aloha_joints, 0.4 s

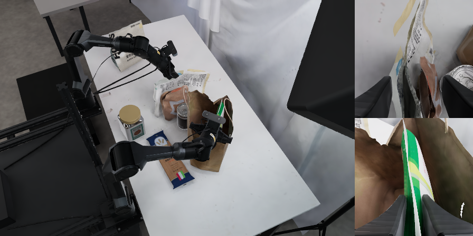R joints -8 93 -68 64 49 -83, 426 -207 257, 59 60 -54, 67 -74 -8, 14. L joints -36 95 -88 19 57 -33, 395 116 275, 59 -5 -80, -10 -99 -2, 49. Camera 23 -745 1217, 24 53 -81, 91 -41 0
[-0.625, 1.661, -1.538, 0.340, 0.988, -0.578, 0.49, -0.141, 1.629, -1.191, 1.111, 0.852, -1.454, 0.14]

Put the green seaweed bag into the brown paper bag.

[-0.631, 1.666, -1.535, 0.366, 1.000, -0.581, 0.50, -0.150, 1.635, -1.189, 1.121, 0.866, -1.454, 0.00]
